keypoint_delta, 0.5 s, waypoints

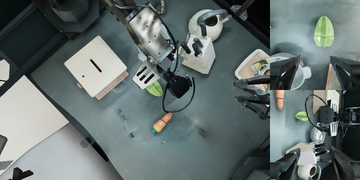R 249 459 54, -65 65 38, -46 -75 48, 55. L 51 628 143, 0 100 1, -70 0 -71, 62. Camera 713, 0 99 13, 100 0 0

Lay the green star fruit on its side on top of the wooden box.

R500500500502503498498496502 L514529452497501497503501503
